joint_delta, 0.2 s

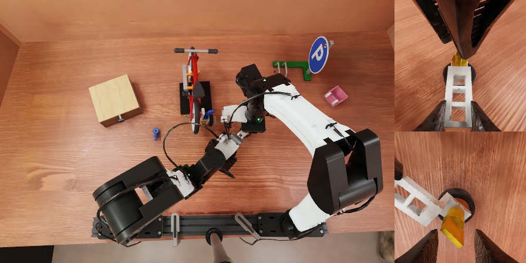R joints 21 107 76 -61 0 -67, 314 -137 78, -1 0 -100, 100 -6 -1, 32. L joints -56 109 29 56 -9 -5, 263 -88 60, 64 -65 -41, -71 -70 0, 22. Camera 60 23 786, 32 2 -95, -1 -100 -2

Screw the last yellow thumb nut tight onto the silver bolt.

R498495498500500504501 L500500500500500500495
